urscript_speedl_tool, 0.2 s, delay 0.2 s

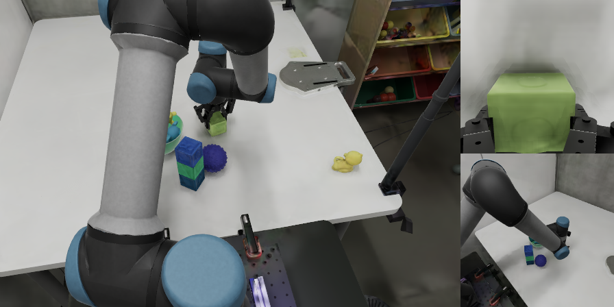R -44 831 839, 0 100 0, 90 0 44, 45. Camera 864, 0 76 65, 100 0 0

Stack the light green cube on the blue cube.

speedl(in_tool([-0.050, -0.042, -0.169, 0.00, 0.00, -0.37]), a=5)
rq_move(241)
